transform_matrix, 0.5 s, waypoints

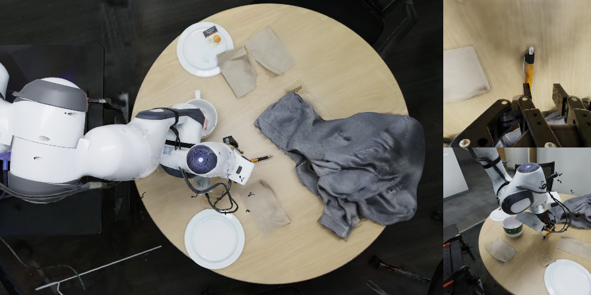R 615 -96 64, 31 7 -95, -22 98 0, 34. Camera 552 -211 1381, 0 12 -99, 100 -4 0
matrix: -0.924 -0.221 0.313 0.615 -0.209 0.975 0.071 -0.096 -0.321 0.001 -0.947 0.064; gripper: 0.034

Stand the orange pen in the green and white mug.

matrix: -0.917 -0.234 0.324 0.626 -0.220 0.972 0.081 -0.106 -0.334 0.003 -0.943 0.018
